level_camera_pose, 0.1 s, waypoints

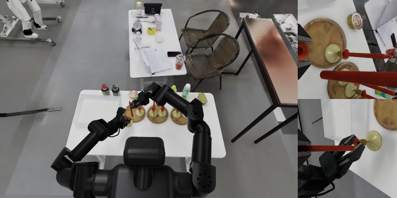R -90 1052 628, -77 60 -24, 17 -17 -97, 11. L -135 1204 607, 40 65 64, 85 0 -53, 33. Camera 1338, 2 84 55, 100 -2 0
R478763407423560476517483403011 L466801402540565564585500447033

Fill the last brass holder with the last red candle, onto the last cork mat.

R471766405423558474531499405000 L466801402540565565585500448020
